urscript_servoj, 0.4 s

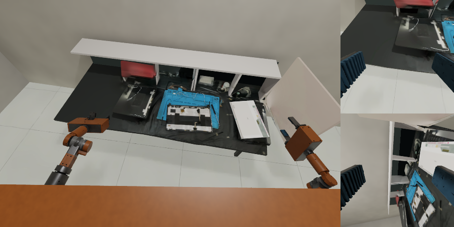R joints 94 -76 -52 -58 102 45 -19, 496 -611 284, 98 6 -21, -21 -6 -98, 88. L joints -83 -87 103 -101 14 44 -19, 548 397 254, 77 2 -64, 0 -100 -3, 88. Torso joints 212. Base. Camera 62 3 1012, 57 0 -82, 1 -100 1
servoj([1.6353, -1.3264, -0.9084, -1.0124, 1.7864, 0.7787, -0.3400]) # right
rq_move(0) # right
servoj([-1.4412, -1.5116, 1.7929, -1.7594, 0.2472, 0.7724, -0.3249]) # left
rq_move(0) # left
set_torso([0.212])
set_base([0.000, 0.000, 0.0000])

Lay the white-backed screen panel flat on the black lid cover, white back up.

servoj([1.6353, -1.3264, -0.9104, -1.0119, 1.7886, 0.7787, -0.3400]) # right
set_torso([0.184])
set_base([0.000, 0.000, -0.0004])
